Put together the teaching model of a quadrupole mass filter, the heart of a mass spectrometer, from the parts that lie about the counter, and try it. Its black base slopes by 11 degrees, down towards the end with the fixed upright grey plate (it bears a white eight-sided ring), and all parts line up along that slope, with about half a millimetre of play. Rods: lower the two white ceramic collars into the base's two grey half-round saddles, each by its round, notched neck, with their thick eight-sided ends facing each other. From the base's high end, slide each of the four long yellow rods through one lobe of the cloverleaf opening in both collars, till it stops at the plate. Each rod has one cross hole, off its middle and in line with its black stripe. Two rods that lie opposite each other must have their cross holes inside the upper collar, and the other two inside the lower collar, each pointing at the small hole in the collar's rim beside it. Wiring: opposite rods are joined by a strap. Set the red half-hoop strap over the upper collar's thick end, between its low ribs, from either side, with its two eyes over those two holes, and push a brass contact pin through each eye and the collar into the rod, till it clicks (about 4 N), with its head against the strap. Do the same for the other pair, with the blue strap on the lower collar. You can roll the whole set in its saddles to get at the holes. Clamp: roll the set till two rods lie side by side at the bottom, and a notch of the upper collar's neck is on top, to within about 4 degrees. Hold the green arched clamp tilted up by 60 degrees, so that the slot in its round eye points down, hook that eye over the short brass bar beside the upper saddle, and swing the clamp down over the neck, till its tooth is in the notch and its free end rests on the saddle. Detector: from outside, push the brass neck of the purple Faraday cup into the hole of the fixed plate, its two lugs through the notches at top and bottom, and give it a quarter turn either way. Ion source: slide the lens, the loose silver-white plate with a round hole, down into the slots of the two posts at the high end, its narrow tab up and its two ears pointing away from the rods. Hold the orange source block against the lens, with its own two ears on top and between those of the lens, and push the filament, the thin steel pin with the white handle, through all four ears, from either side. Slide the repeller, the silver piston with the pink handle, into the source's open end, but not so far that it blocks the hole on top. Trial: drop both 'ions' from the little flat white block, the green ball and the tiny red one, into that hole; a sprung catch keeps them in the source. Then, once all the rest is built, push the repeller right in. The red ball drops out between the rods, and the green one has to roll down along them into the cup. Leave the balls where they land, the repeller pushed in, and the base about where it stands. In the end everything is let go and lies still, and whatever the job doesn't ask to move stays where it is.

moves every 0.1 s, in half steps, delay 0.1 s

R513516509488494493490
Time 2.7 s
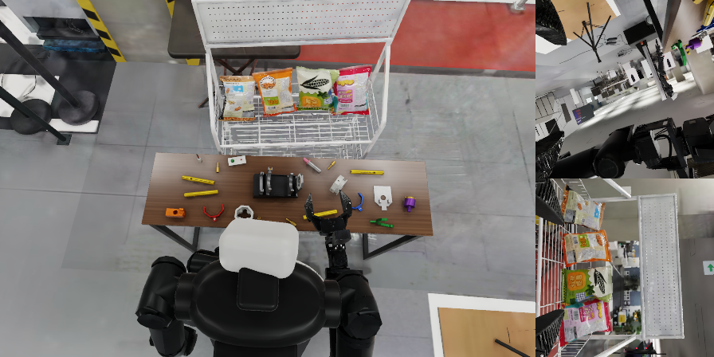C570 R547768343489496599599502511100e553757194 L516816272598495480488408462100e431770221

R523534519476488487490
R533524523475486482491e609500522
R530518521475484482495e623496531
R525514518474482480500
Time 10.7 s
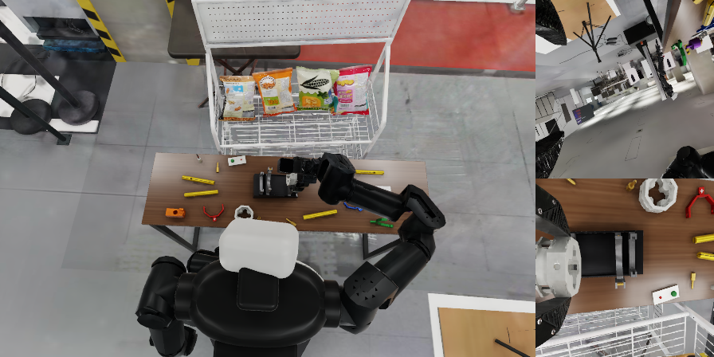C570 R519796361466591524508477597072e602725295 L516816272598495480488408462100e431770221

R502524501
R502520501502498500490
R502518501
R502518501
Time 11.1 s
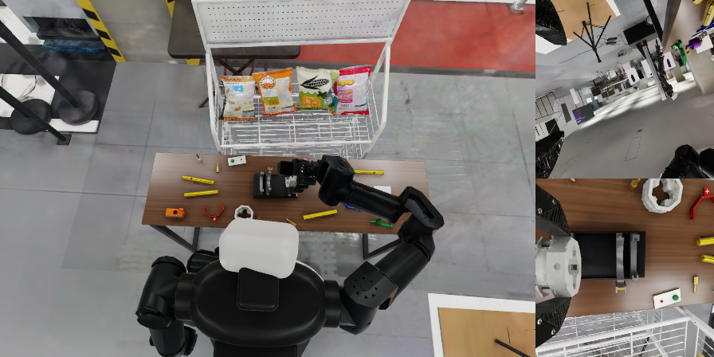C570 R519800361465591524506477597072e602727294 L516816272598495480488408462100e431770221

R502520501500498498490
R500516502
R502508501
R503502503
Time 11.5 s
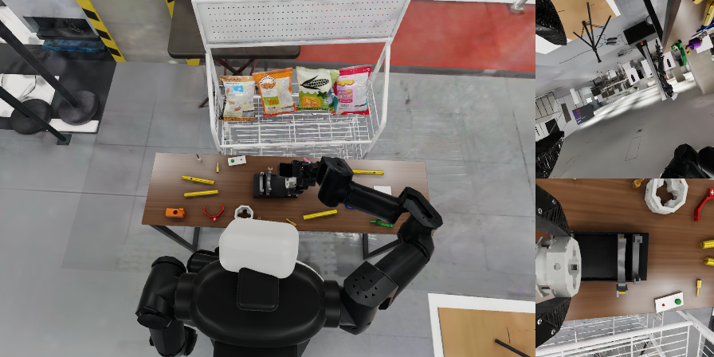C570 R519803361465591524504477597072e602728294 L516816272598495480488408462100e431770221

hold
hold
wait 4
R500506502
R499512502
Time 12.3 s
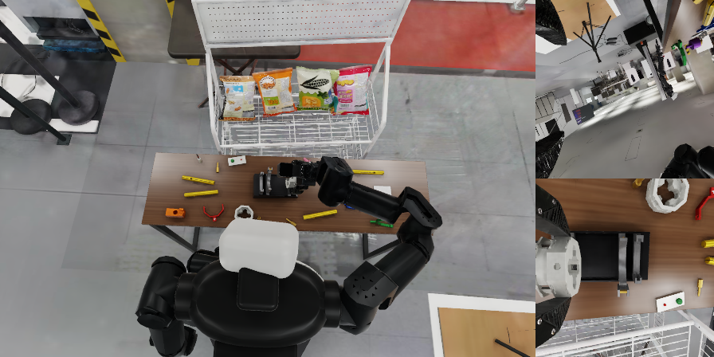C570 R519804361466591524504477597072e602728294 L516816272598495480488408462100e431770221

R498512500500500502490
R498514499
R502516500
R502512500
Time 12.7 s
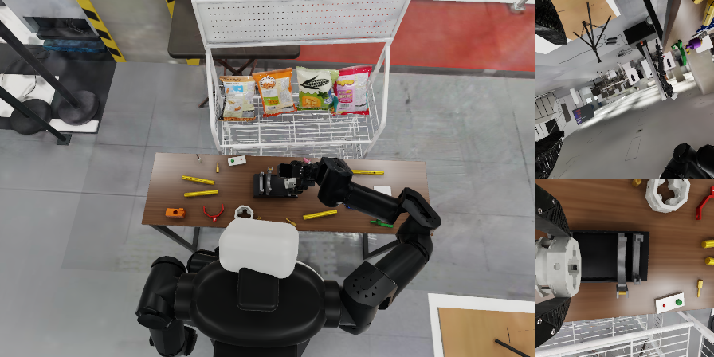C570 R518806361465590524504476597072e601729294 L516816272598495480488408462100e431770221

R500510498
R498508499
R500510500
R500510498
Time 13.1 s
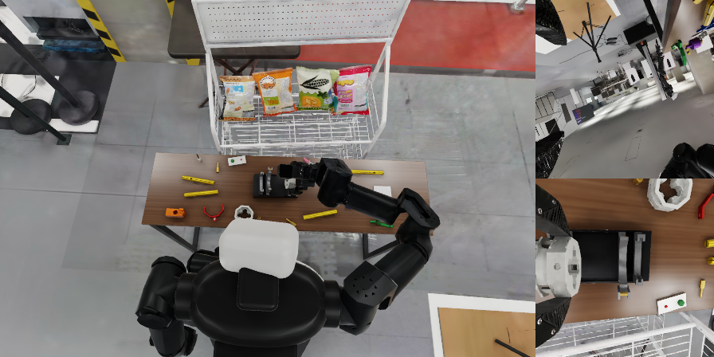C570 R518807361465590524504476597072e601729294 L516816272598495480488408462100e431770221

R500510498
R498510499
R498510500
R500508500
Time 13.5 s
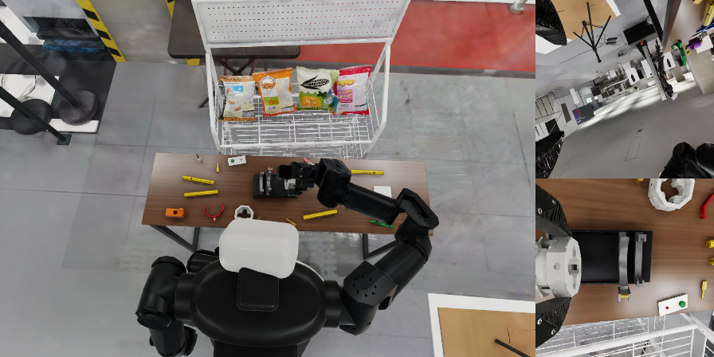C570 R518809362465591524505476597072e601730294 L516816272598495480488408462100e431770221

R500508498
R500510498
R500508498
R500504498
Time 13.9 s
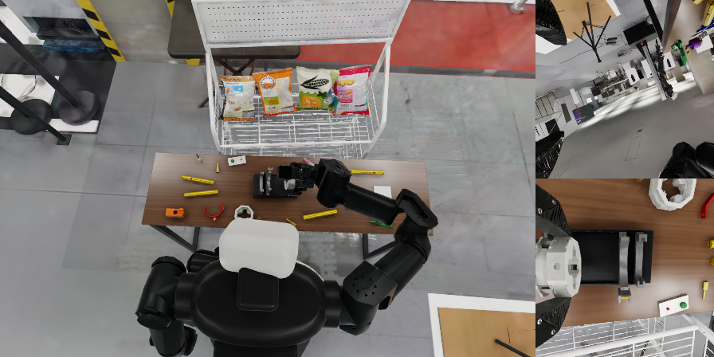C570 R518810361465590524504476597072e600731294 L516816272598495480488408462100e431770221

hold
hold
R500502500502502500514
R500502500502502500508
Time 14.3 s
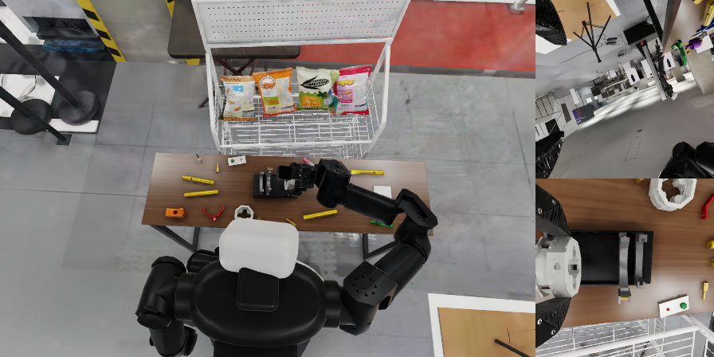C570 R518810361465590524505476597072e600731294 L516816272598495480488408462100e431770221

R500502500500500500507
hold
hold
hold
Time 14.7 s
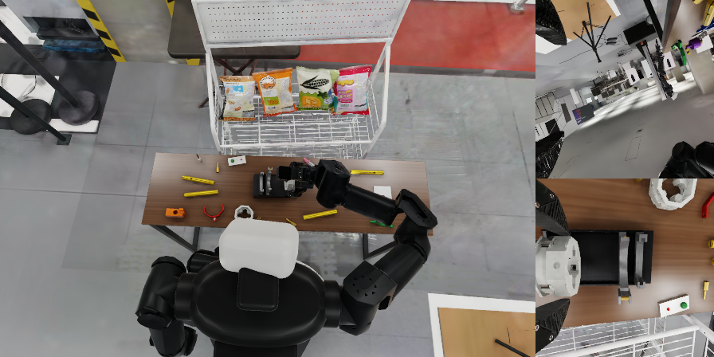C570 R518810361465590524505476597079e601731293 L516816272598495480488408462100e431770221

hold
R511472493 L473496509507502502491
R521446484 L444492516516502504491
R527434485502504501500 L429492528522502507492
R525440483500506502500 L429494530522504507495e420492518
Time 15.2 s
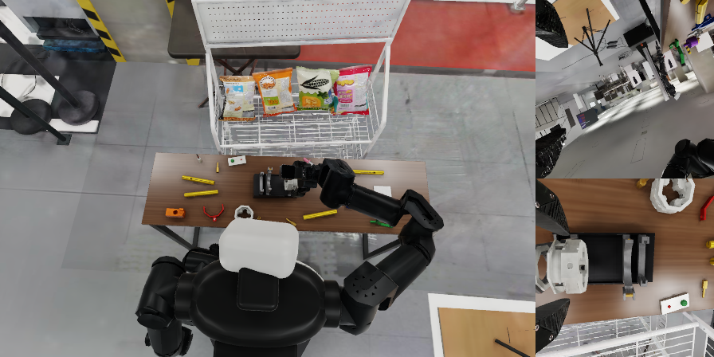C570 R521804360465591524506476597079e603728292 L510815274598498479489411456093e426769222

R527446485500508502500 L432494532524504506500e412490526
R542452485500512502500 L432498532527506510500
R556462486499516504500 L439496534527506510500
R557470488499516504500 L445496537525504508500
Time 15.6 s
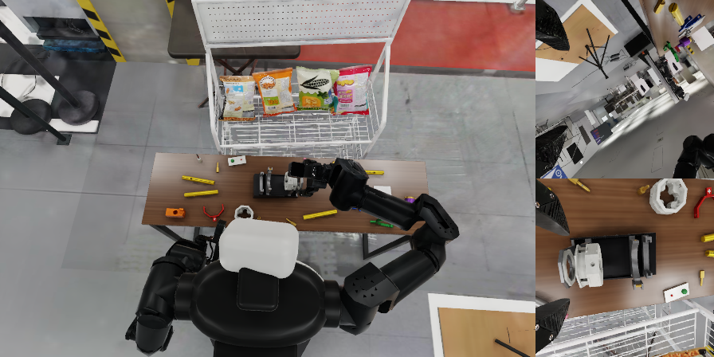C570 R529795357466590527514477596079e609723287 L497813280597506476491420441090e413768225

R559480487499518502500 L447496536525504508500e448486523
R565484488499520502500 L448496538527504508500e446484524
R565488488499520502500 L449498536525506508500
R565490490499520504500 L454500537524504506500
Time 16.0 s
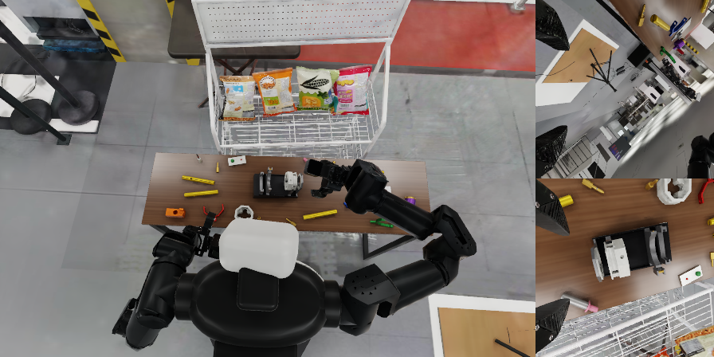C570 R544790355468590531530478593079e616719276 L485812288595517475493433426090e404765229

R565492488499518504500 L452500539527504508500
R565492490499518502500e521486451 L454502537525504508500
R564490490499516502500e519484454 L451500543527504508500e461484524
R565490488499514502500 L446502549529504509500e460482529
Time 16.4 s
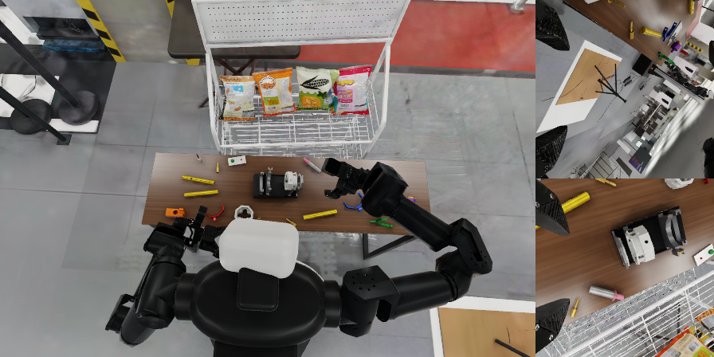C570 R556789354470589534541480589079e621716268 L477812295594524476493446416090e399764232

R549492492499510502500 L456504538521504509500
R524498496 L461504541522504507500
R506500499 L455504549529504507500
R501502498 L458504546522502507500
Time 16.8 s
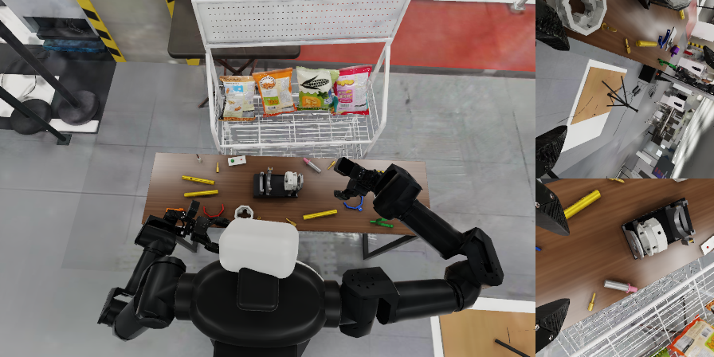C570 R563787353471589535546481587079e623713263 L469812303592533479492462408090e394762237

L463504549520502507500e477490531
L463508557525504508500e477490539
L464508553523504509500
L479516557522502507500
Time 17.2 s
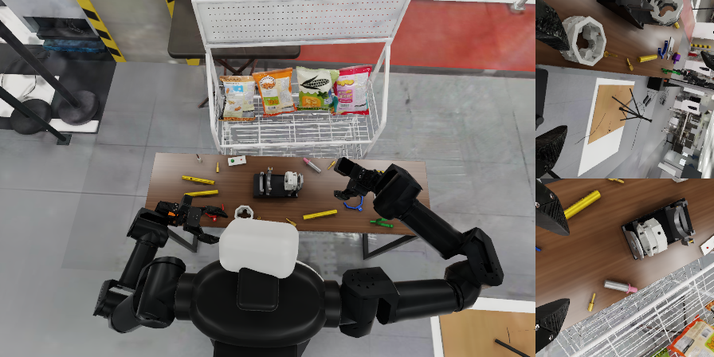C570 R563787353470589535546481587079e623713262 L461813313590541483492478403090e391761243

L489520563522504507500
L497518563520504505500
L499510546515502502500
L511512528509500502500
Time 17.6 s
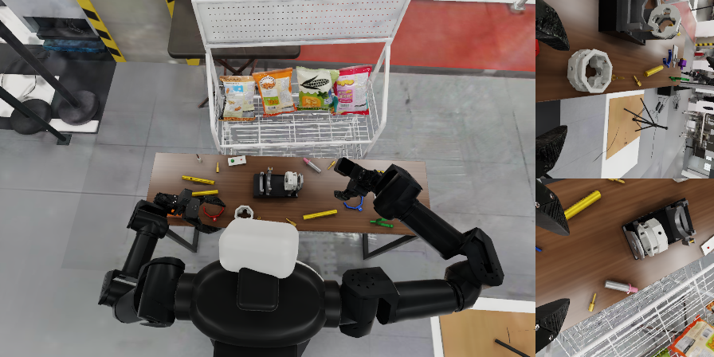C570 R564787352471589534546481587079e623713262 L459817324587547487490492401090e392762251

L521516517507500502500e506504515
L526514512506502500500e505504513
L518512508504502501500
L513510509
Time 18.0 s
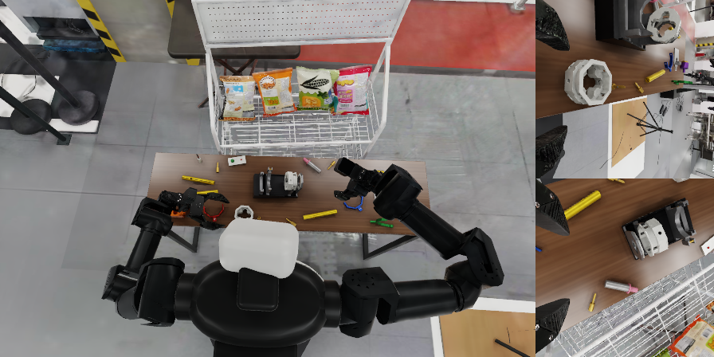C570 R564787352471589534546481587079e623712262 L463820328587549489489497401090e394763254

L512508507504500501500
L512508507
L512508505
L512508507502500501500
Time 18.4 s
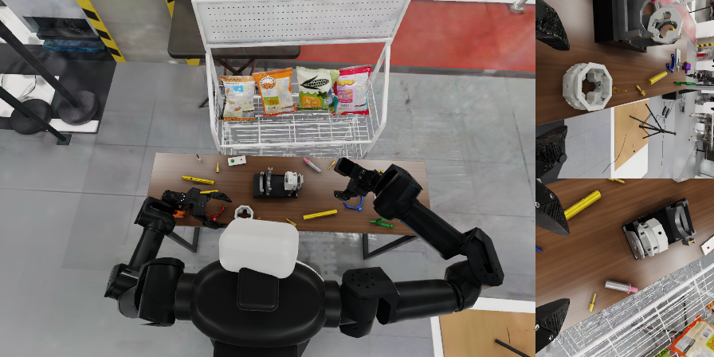C570 R564787352471589534546481587079e623712262 L465821329586549490489499401090e395764255

L510506506
L507500502
hold
hold
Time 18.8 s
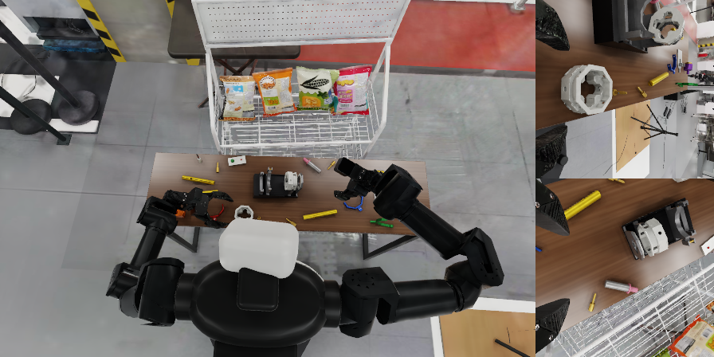C570 R564787352471589534546481587079e623712262 L466822330586550491489500401090e396764255

hold
L518508498
L530516495
L531516490
L523514494
L518514498
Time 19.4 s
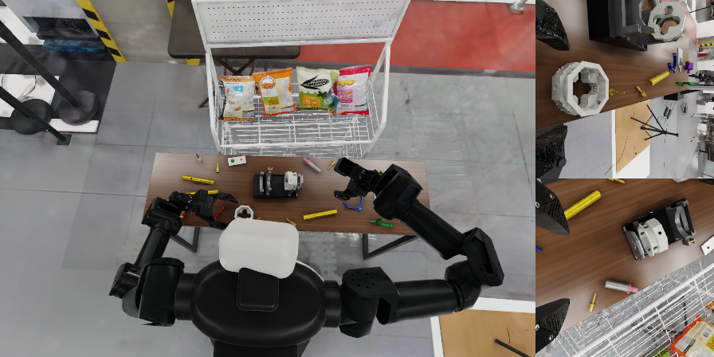C570 R564787352471589534546481587079e623712262 L471824329586550491489500401090e398766255

L516512498
L514508498
L510506498
L510508498
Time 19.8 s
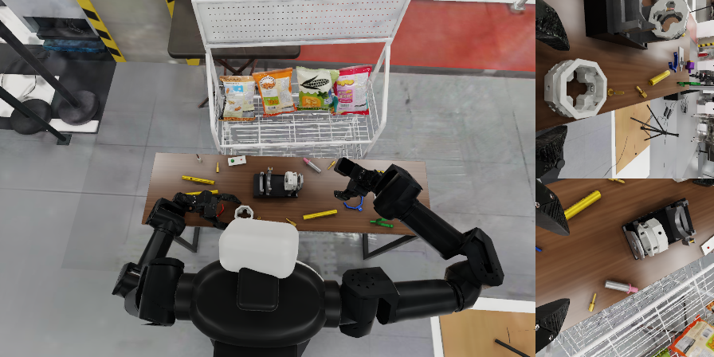C570 R564787352471589534546481587079e623712262 L474826329586550491489500401090e399767255

L510508499
L512508499
L508506498
L501504498498500500460
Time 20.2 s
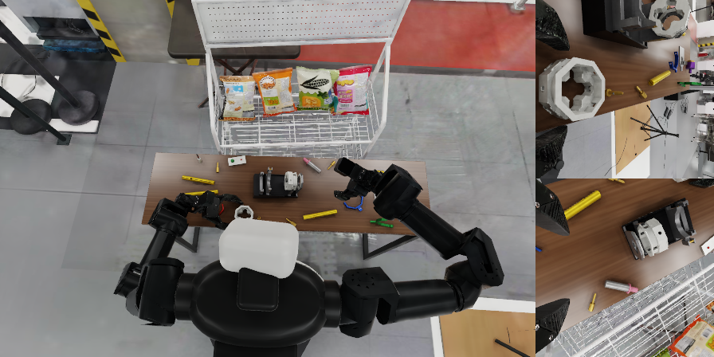C570 R564787352471589534546481587079e623712262 L476827329586550491489500401090e400767256

L500504498498500500460
L500502498498500500460
L500502500500500500460
L500502500500500500460
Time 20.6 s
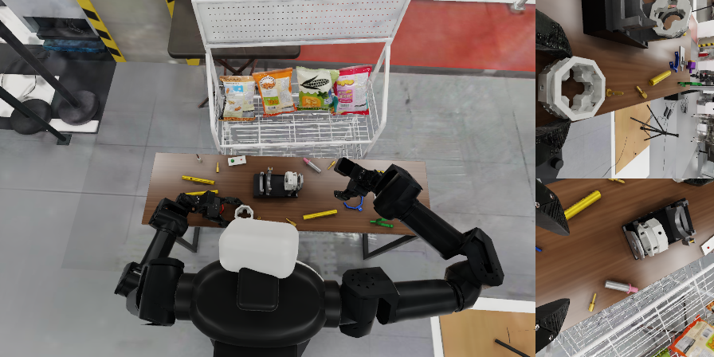C570 R564787352471589534546481587079e623712262 L476827329586550491489500401072e401767256

L500502498500500500460
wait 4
L500478500494494500490
L500456502490490501490
L504444507487482499490
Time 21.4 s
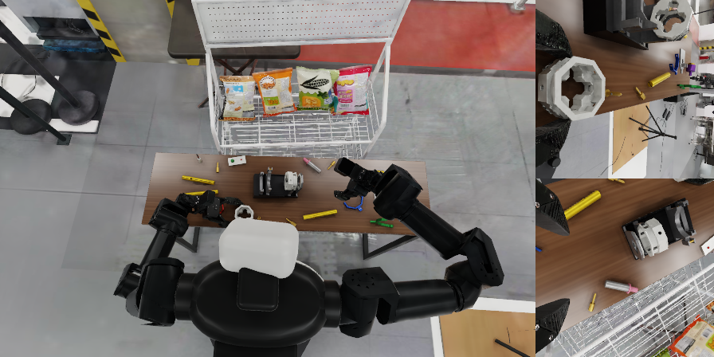C570 R564787352471589534546481587079e623712262 L476824329586550492493495400072e400767253

L506448509481474497490
L510456508479472497490
L513460511479472497490
L518460512479472497490
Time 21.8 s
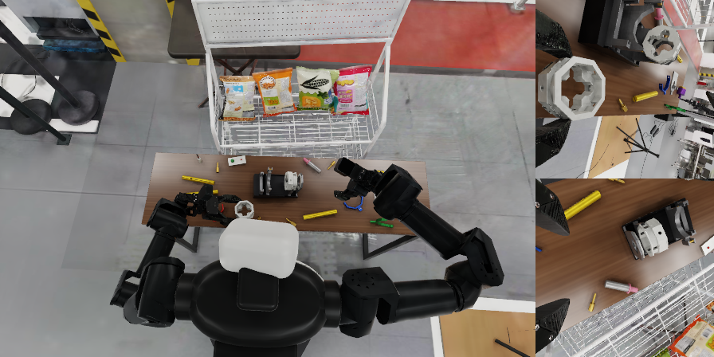C570 R564787352471589534546481587079e623712262 L477817330587549500511481402072e400767248

L516462513479470497490
L518462514478470495490
L516464515478472495490
L517466516479472497490
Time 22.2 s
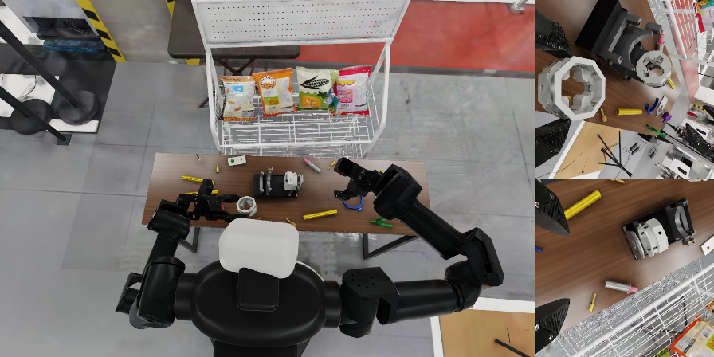C570 R564787352471589534546481587079e623712262 L480811333587549511531464412072e404769245

L517466518481470497490
L519464520481470497490
L519466518478470495490
L520466522480472495490
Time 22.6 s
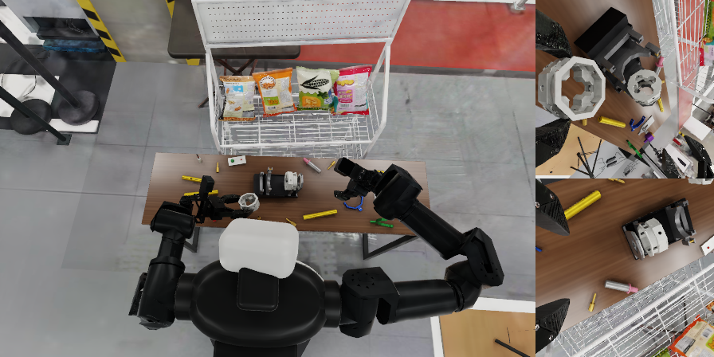C570 R564787352471589534546481587079e623712262 L483806335583551520548450429072e414772244

L518466522481472497490
L518466522481470497490
L519466524480470495490
L513474519475470498490e467494531
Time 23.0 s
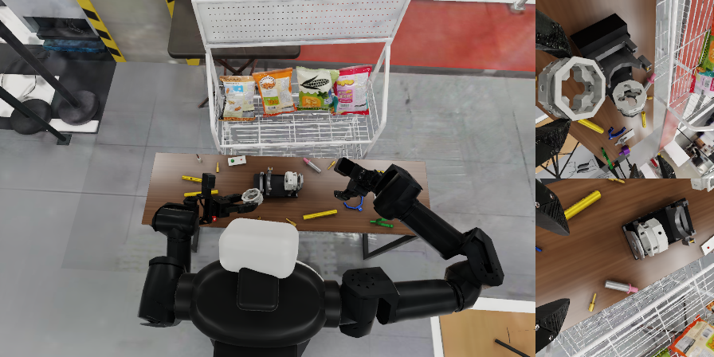C570 R564787352471589534546481587079e623712262 L487802338580552529559439447072e425775247

L505472521469464500490e478498535
L504460524462456497490e511502528
L504452524460450496490e514502515
L506450525455446495490e509502504
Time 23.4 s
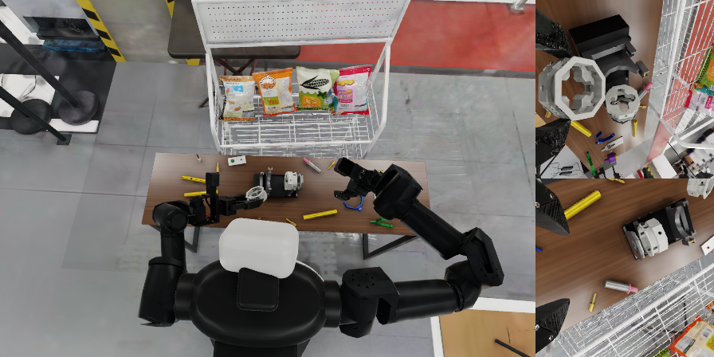C570 R564787352471589534546481587079e623712262 L490801341576556534565435461072e424775249

L505454521451446494490
L509466510445448493490
L516474506447450493490e506500492
L523482502450458492490e500500492
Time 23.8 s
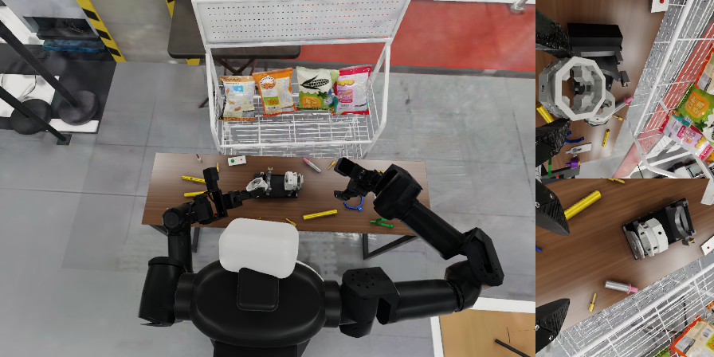C570 R564787352471589534546481587079e623712262 L491794348566561544570429495072e429776249

L530488495464470497490
L528484505475474498490
L530476513478474495490e532502511
L527478518480472495490e513500519
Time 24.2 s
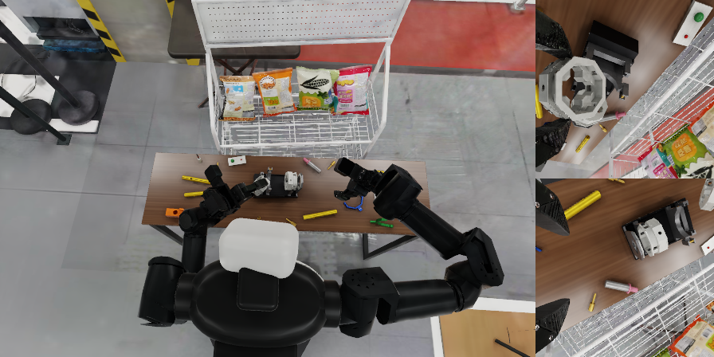C570 R564787352471589534546481587079e623712262 L495793349556572541565431532072e434776249

L527482516481474499490
L529484515479474497490
L532480519478474495490e508498548
L530484519479474497490e502496557
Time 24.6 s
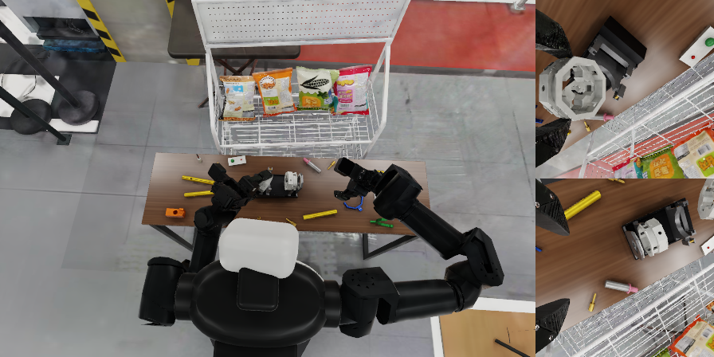C570 R564787352471589534546481587079e623712262 L498790352549577540553437556072e438776254

L528490522480474501490
L530496521479474499490
L532500519475474498490e394450667
L526508520472476503490e386434692
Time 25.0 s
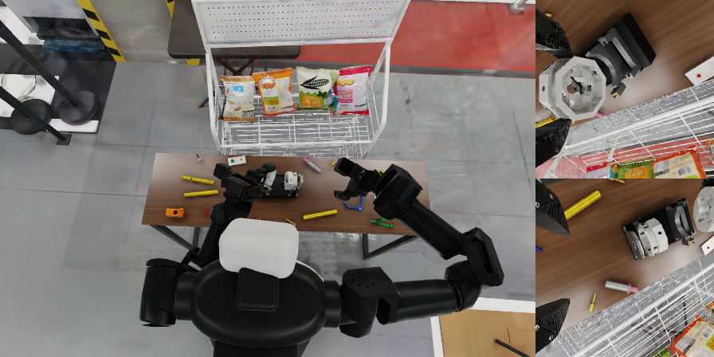C570 R564787352471589534546481587079e623712262 L504790356545581538537445575072e438774265

L509520529471472509490e419424684
L497534530474468511490e471434631
L498528525481474507490e505456577
L505518513488484503490
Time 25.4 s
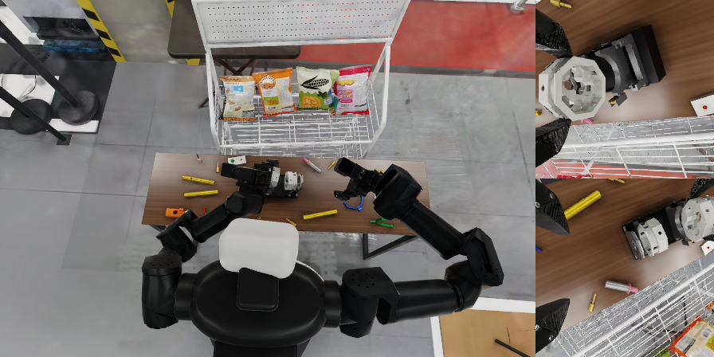C570 R564787352471589534546481587079e623712262 L507794359537588529521462590072e428765289

L504514509492488500490
L503514503492490500490
L501514504492490500490e494480526
L501512504494492500490e491478529
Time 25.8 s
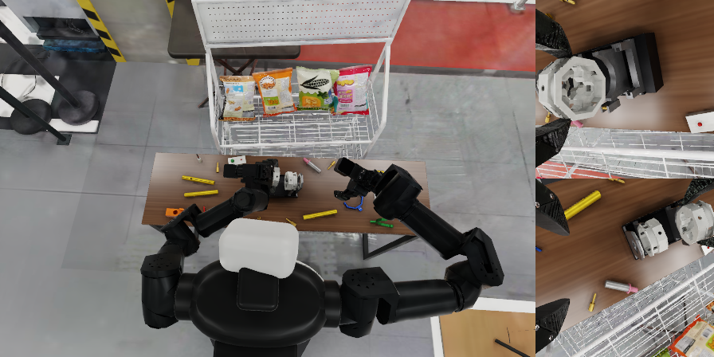C570 R564787352471589534546481587079e623712262 L508798360535590525512469594072e430763294

L496510507496494501490
L495512505494492501490
L499510504496492501490
L503502503e494486518
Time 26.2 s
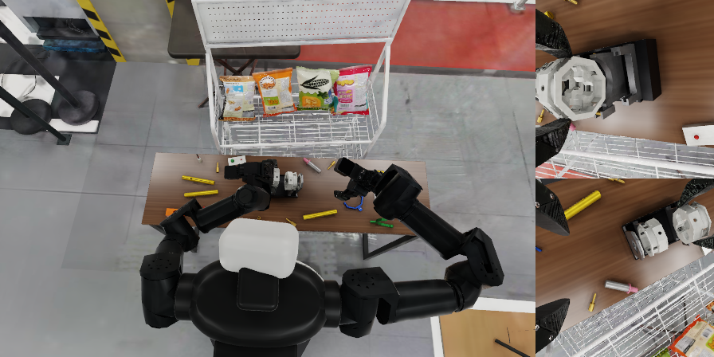C570 R564787352471589534546481587079e623712262 L507801360533592523507473596072e430760297

Le490486517
L497494505
L499496504
L499498502
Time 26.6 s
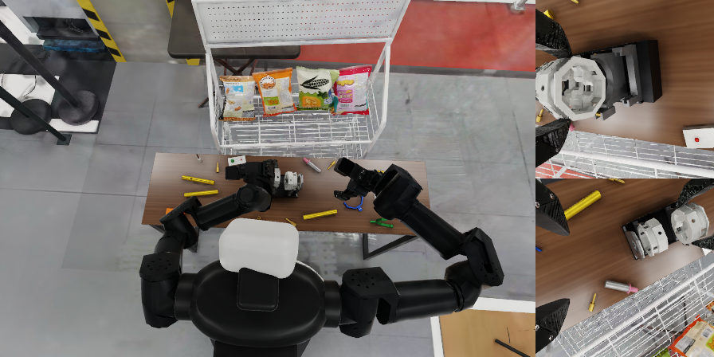C570 R564787352471589534546481587079e623712262 L508801360533592523506474596072e430759299

L499498502
L499498502
L499498502
L499498502
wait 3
L500504500
L500510500500500498490
L500514498499500496490
L495514497e481492507
L495514497e479484516
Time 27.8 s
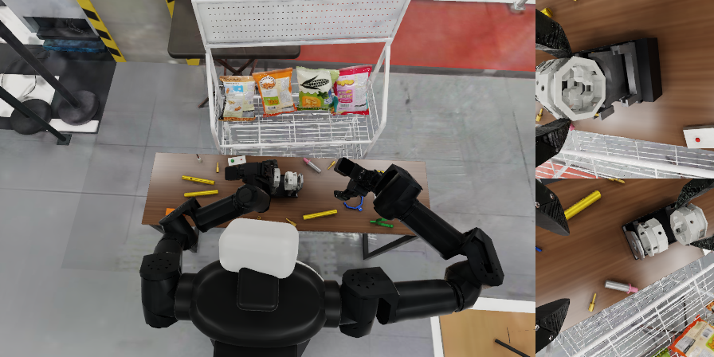C570 R564787352471589534546481587079e623712262 L508803360534591523506473596072e429759298

L495508503
L499506502
L500508498
L498510499
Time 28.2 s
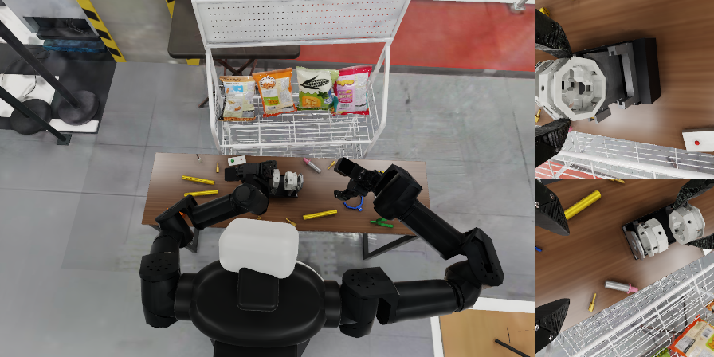C570 R564787352471589534546481587079e623712262 L507804361534591524506473596072e426758300

L498510499e490490511
L496510501e490488511
L494508500
L494512500
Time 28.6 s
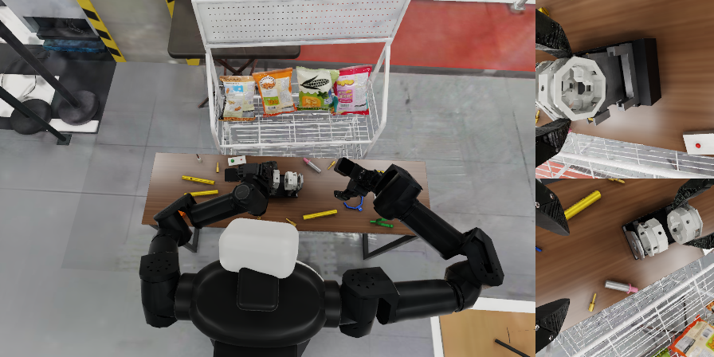C570 R564787352471589534546481587079e623712262 L507805361535591524506473596072e425757301

L500500500
L500500500500500500490
hold
hold
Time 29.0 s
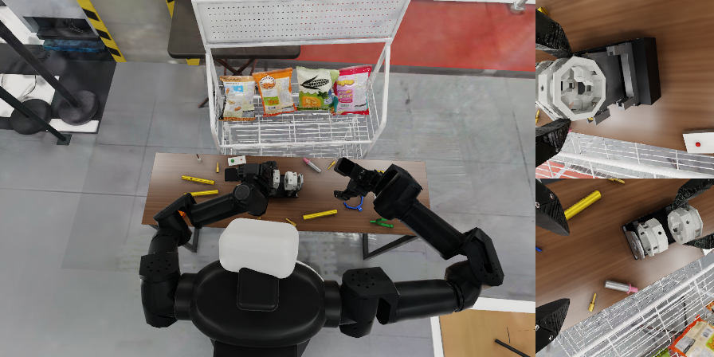C570 R564787352471589534546481587079e623712262 L507805361535591524506472596072e425757301

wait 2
L498502499
L496504499500498498490
L495506497
L495508497
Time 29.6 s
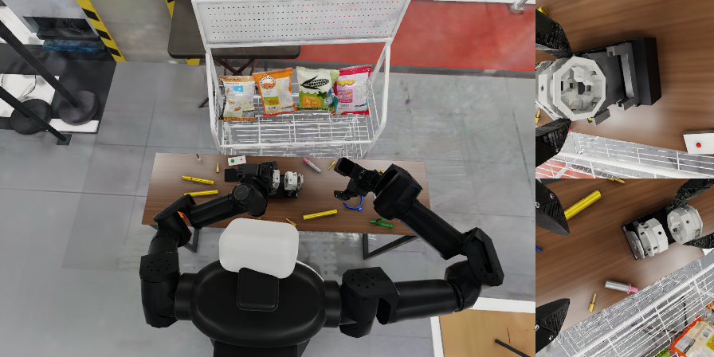C570 R564787352471589534546481587079e623712262 L507805361536590524506472596072e425757300

L495510497
L493514498
L500500500500500500490
L500500500
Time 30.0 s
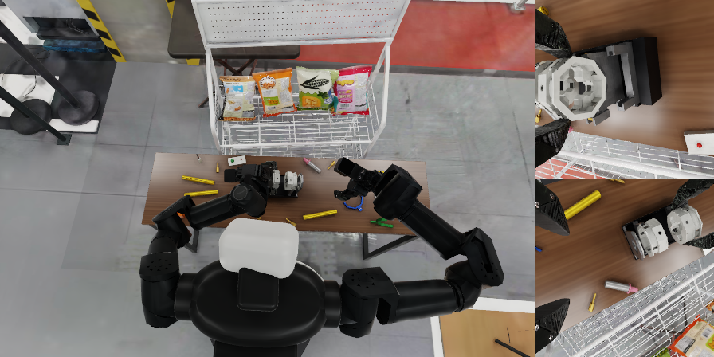C570 R564787352471589534546481587079e623712262 L508805361536590525506472596072e424758299

hold
hold
hold
L500500498500502498490
L500498498497502497490
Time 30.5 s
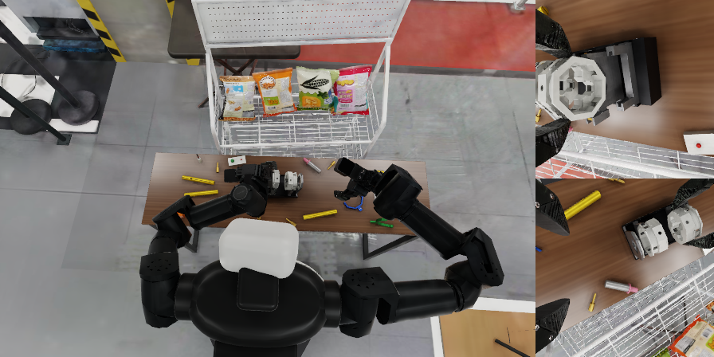C570 R564787352471589534546481587079e623712262 L508805361537590524506472596072e424758299

L497498497
L498500499
hold
L500502498
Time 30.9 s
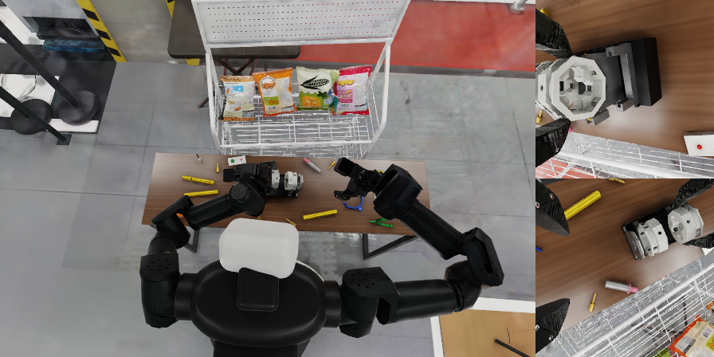C570 R564787352471589534546481587079e623712262 L507805360538590523506473596072e424758299

hold
L500502500e489494505
L500502500e489494505
hold
L500500500
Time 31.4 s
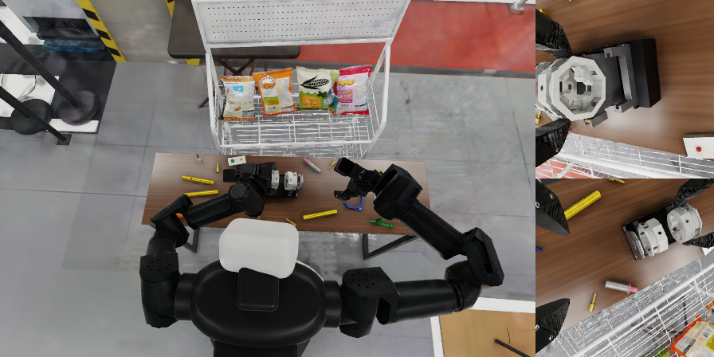C570 R564787352471589534546481587079e623712262 L507806360538590523505473596072e423757299

L500502500
L500504500
L498506499
L498508499
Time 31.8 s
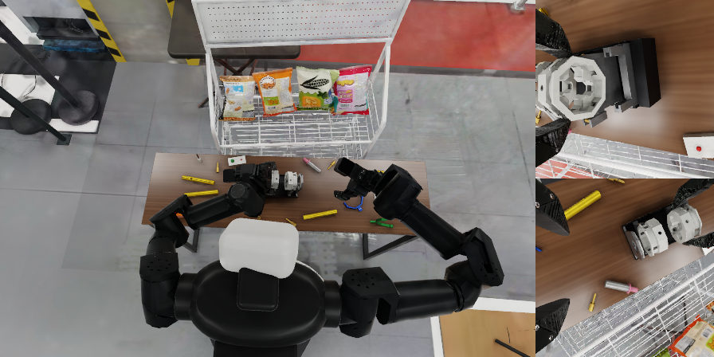C570 R564787352471589534546481587079e623712262 L507806360538590523506473596072e423757299

L498508499
L500506500
hold
hold
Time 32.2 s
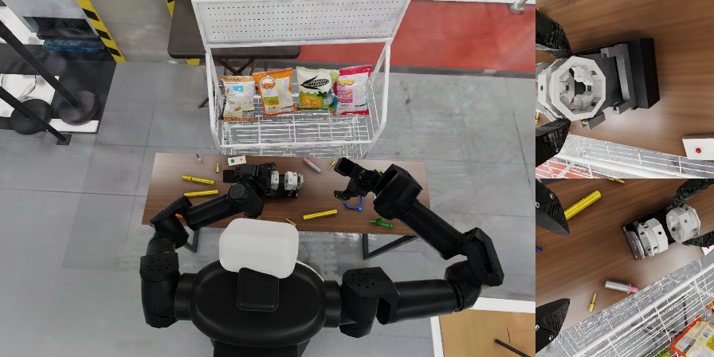C570 R564787352471589534546481587079e623712262 L507807360538590523506473596072e422758299

hold
L500502500500500500514
L500500500500500500509
L500500500500500500507
hold
